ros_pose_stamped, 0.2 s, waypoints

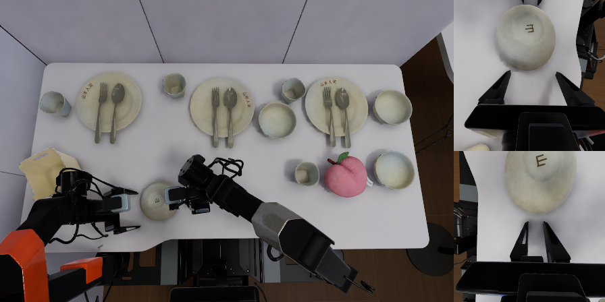R 203 96 16, -9 53 -85, 99 16 0, 25. L 166 243 17, 5 -64 -77, -98 -19 10, 94. Camera 152 -2 850, 23 -2 -97, 1 -100 2
right_pose: {position: {x: 0.2027, y: 0.0960, z: 0.0165}, orientation: {x: -0.623, y: -0.731, z: -0.178, w: 0.213}}
right_gripper: {position: 0.0251}
left_pose: {position: {x: 0.1661, y: 0.2427, z: 0.0173}, orientation: {x: 0.737, y: -0.583, z: 0.232, w: 0.250}}
left_gripper: {position: 0.0936}

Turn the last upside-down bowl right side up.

right_pose: {position: {x: 0.2027, y: 0.0960, z: 0.0162}, orientation: {x: -0.623, y: -0.731, z: -0.178, w: 0.213}}
right_gripper: {position: 0.0257}
left_pose: {position: {x: 0.1755, y: 0.2415, z: 0.0262}, orientation: {x: 0.724, y: -0.598, z: 0.256, w: 0.230}}
